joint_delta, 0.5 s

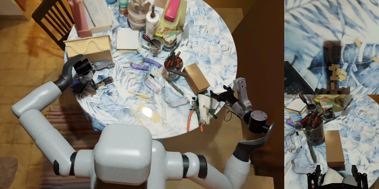R joints -29 43 57 -119 21 57 64, 359 -430 240, 74 32 -60, 38 -93 -3, 71. L joints -81 48 99 -84 -29 63 -53, 447 263 44, 0 0 -100, -87 -50 0, 17. Camera 40 -45 1177, 29 1 -96, 2 -100 0

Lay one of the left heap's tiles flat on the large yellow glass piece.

L528495493518494481521499
